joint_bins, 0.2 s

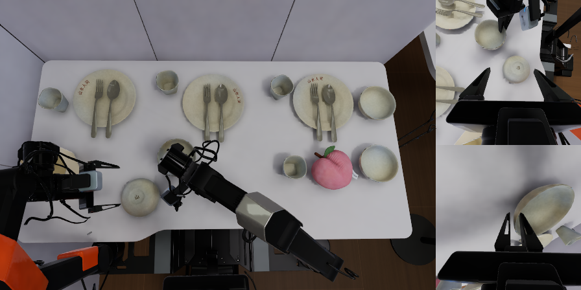R joints 57 134 -115 53 -1 -79, 258 69 32, 20 22 -95, 66 69 30, 16. L joints 10 91 -70 72 -44 93, 203 247 140, 8 -70 -70, -99 -13 1, 94. Camera 152 -2 850, 23 -2 -97, 1 -100 2

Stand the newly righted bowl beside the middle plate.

128 128 128 128 128 128 0 128 128 128 128 128 128 255
